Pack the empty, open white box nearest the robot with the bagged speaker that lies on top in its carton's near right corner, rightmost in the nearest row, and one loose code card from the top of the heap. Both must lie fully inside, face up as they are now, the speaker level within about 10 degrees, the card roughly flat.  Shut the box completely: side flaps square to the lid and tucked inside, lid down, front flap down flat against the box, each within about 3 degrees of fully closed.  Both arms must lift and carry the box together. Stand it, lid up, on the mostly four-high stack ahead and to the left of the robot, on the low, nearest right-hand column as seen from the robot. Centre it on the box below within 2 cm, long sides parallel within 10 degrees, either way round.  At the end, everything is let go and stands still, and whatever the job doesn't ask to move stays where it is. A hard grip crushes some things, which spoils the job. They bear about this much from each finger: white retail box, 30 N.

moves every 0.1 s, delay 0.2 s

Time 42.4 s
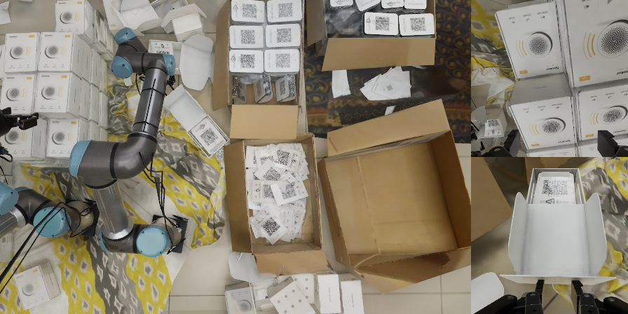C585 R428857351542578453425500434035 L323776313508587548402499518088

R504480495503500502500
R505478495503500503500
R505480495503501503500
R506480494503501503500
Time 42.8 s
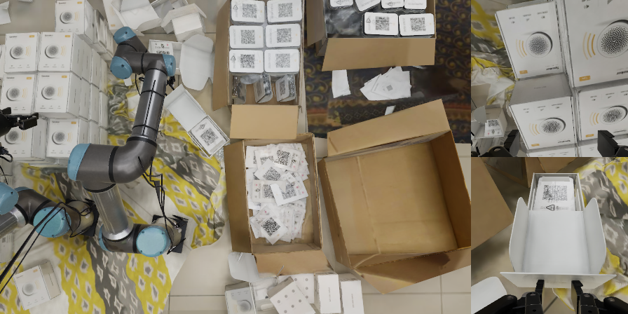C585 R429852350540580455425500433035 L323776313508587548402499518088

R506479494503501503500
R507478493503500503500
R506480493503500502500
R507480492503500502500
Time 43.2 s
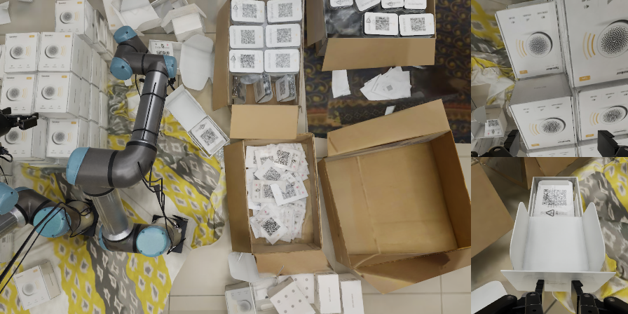C585 R430848349538582457425500434035 L323776313508587548402499518088

R508480492503500502500
R508479491504500503500
R509479490504500503500
R509478490504500503500
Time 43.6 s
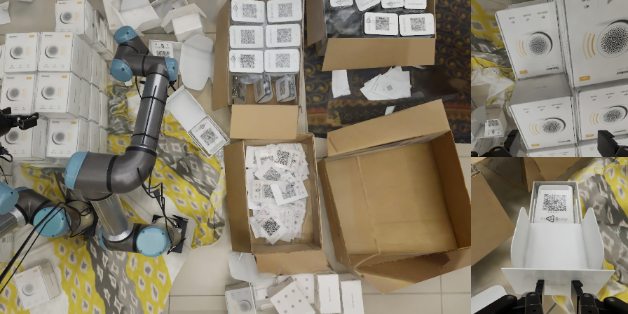C585 R432843347537583459425500434035 L323776313508587548402499518088

R507483492503500503500
R504482495
R501481499
R499481501
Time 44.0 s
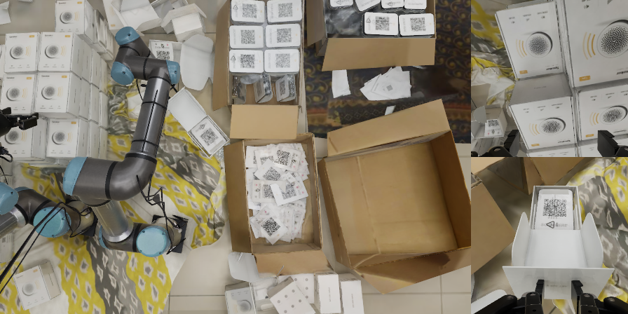C585 R433838345534586461425500433035 L323776313508587548402499518088

R500478500500501500494
R501477498500501500494
R501481497500500500494
R502480495501500500488
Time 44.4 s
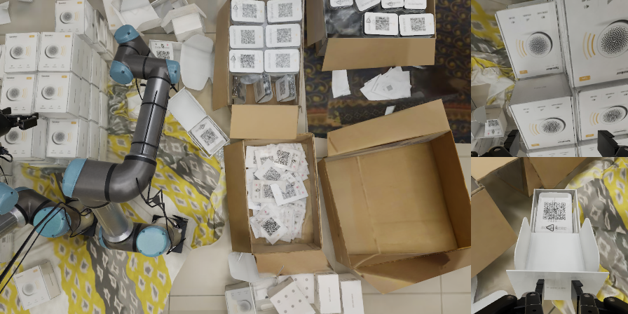C585 R433835345534586461425499434035 L323776313508587548402499518088

R504480494501500500492
R505478493501500500494
R506477492500500500494
R506476491
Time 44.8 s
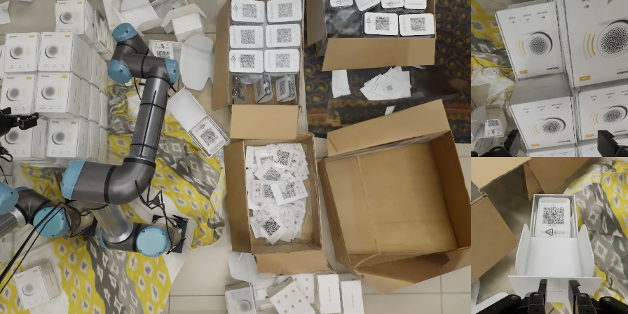C585 R434830344534586461425500434025 L323776313508587548402499518088

R506476491
R505477491
R504483494
R503488496
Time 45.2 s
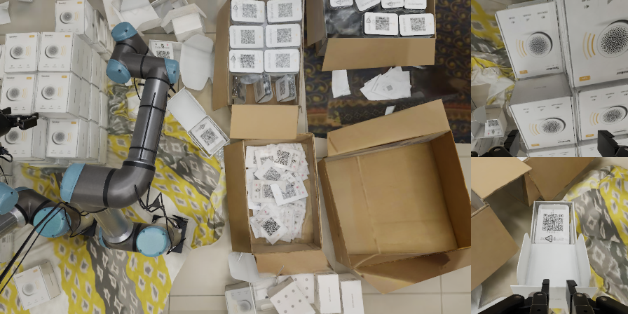C585 R435825342534586461425499434022 L323776313508587548402499518088

R502493497
R502495498
R502497499
R501498499
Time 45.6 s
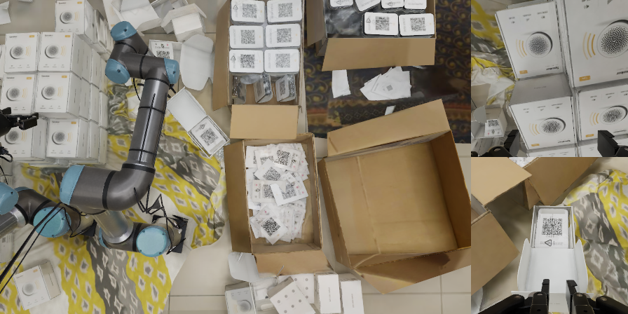C585 R435822341534586461425499434022 L323776313508587548402499518088

hold
hold
hold
hold
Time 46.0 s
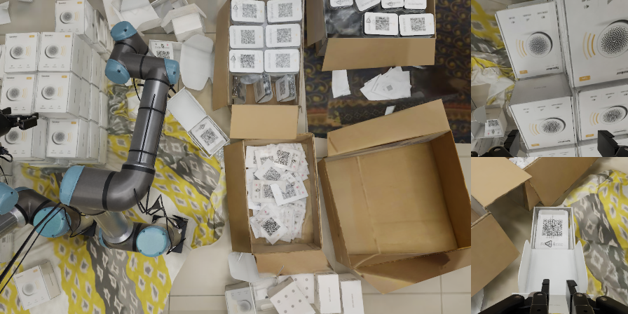C585 R436822341534586461425500434022 L323776313508587548402499518088

hold
R502502499501502500500
R506504496503506499500
R514507491506513498500
R523510484509521497500
R531515476512530496500
R539519468515538495500
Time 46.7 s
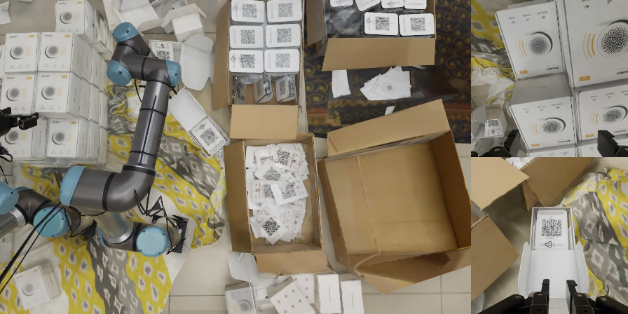C585 R438823340532587462421502439022 L323776313508587548402499518088

R544524460517546494500
R547528453519553493500
R549531447520558493500
R548534441521563492500
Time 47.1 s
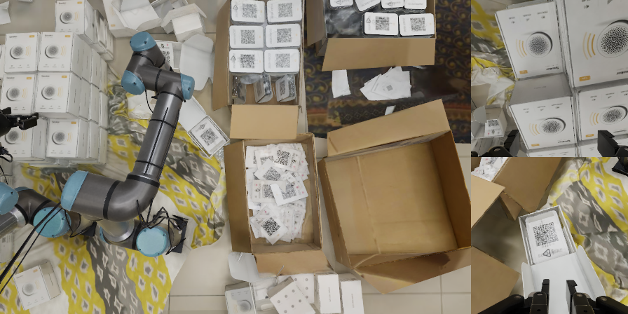C585 R448828332523590464406512469022 L323776313508587548402499518088

R545536437521567492500
R541538433521569492500
R536539432521570493500
R530540432520570493500
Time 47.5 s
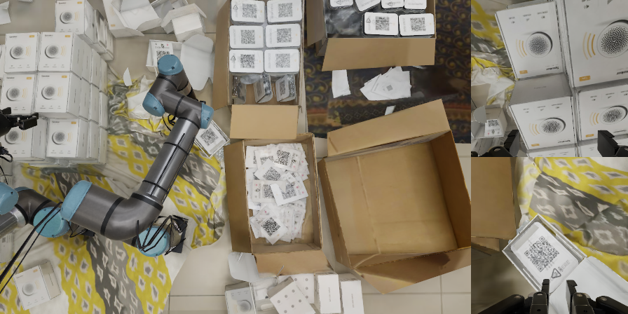C585 R460836318512595471405519523022 L323776313508587548402499518088

R524539433519569494500
R519538437517567495500
R513536441516563496500
R509534447514558497500
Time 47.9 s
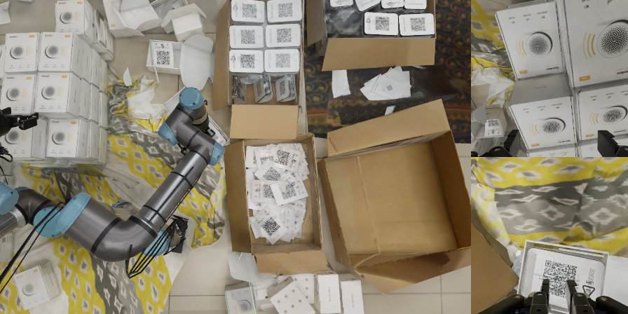C585 R467845302503599483435515575022 L323776313508587548402499518088

R505530453513551498500
R502526461511544499500
R500521469509535499500
R500515478506526499500
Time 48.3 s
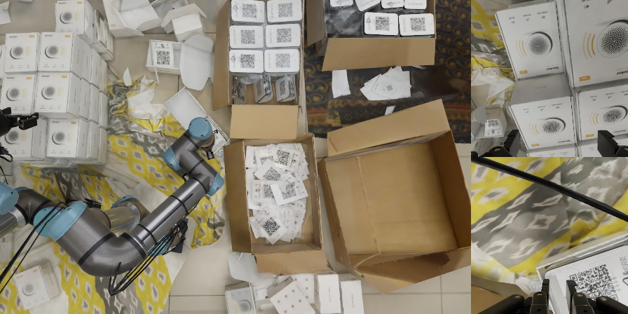C585 R470853289500600494477505597022 L323776313508587548402499518088

R499510486504516500500
R500505493502509500500
R500503497501505500500
hold
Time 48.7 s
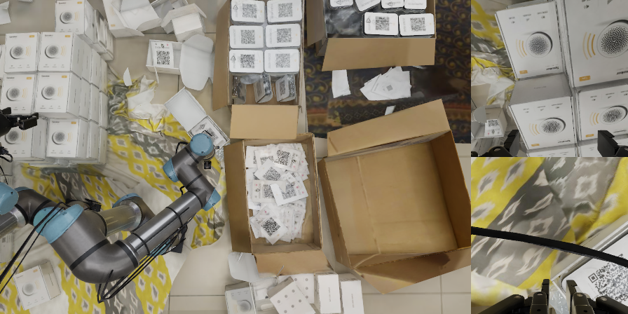C585 R470857284500600499497501600022 L323776313508587548402499518088

hold
hold
hold
hold
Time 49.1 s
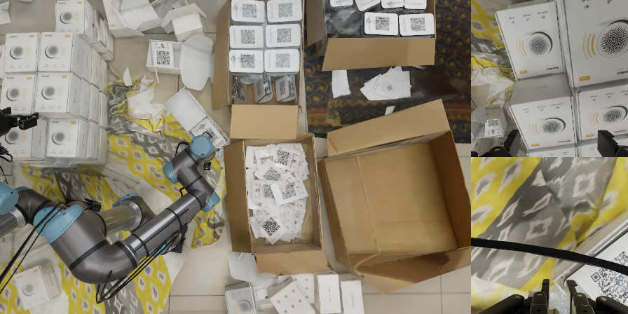C585 R470857284500600500499500600022 L323776313508587548402499518088

R500505501
R500511501
R500517502
R500518502
R500519501
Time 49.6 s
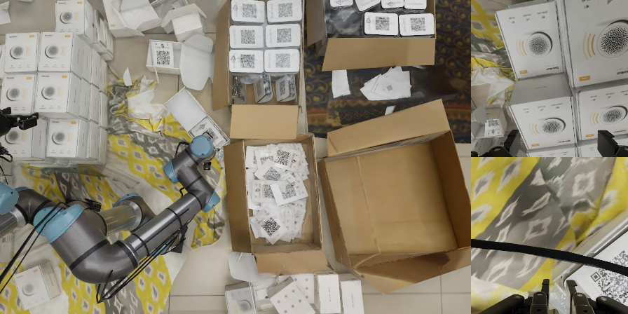C585 R470858284500600500499500600022 L323776313508587548402499518088

R499519501
R499515501
R497511504500496500500
R495507507500493500500
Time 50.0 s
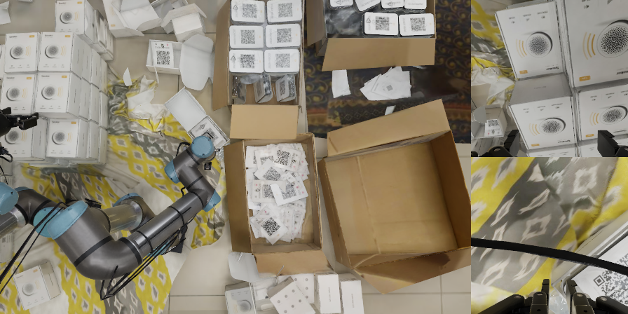C585 R470863284500600500499500600022 L323776313508587548402499518088

R494504509500491500500
R494502510500490500500
R494501511500490500500
R495500511500491500500
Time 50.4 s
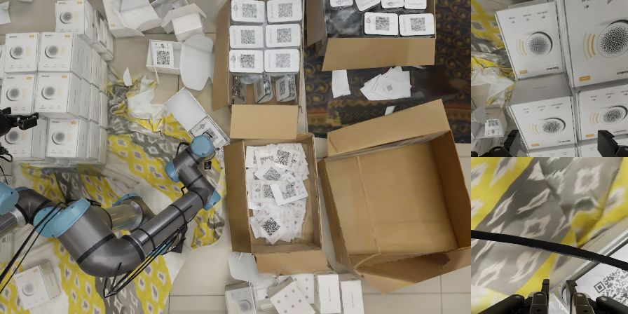C585 R469865285500600500494500600022 L323776313508587548402499518088

R494500509500495500500
R493500507
R492500505500500500500
R492500504500503500500
